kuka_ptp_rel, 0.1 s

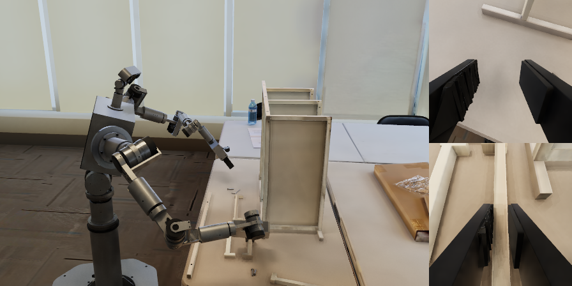R joints 128 -44 -86 -64 91 80 -74, 629 -370 26, 18 65 -74, 96 -27 0, 15. L joints 14 57 -24 -102 -30 90 -89, 683 248 94, 58 4 -81, 6 -100 0, 45. Base. Head -20 45. Camera 195 -1844 996, 18 92 -34, 98 -19 0

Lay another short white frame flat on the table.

R: GRIP(28.6)
L: GRIP(44.9)
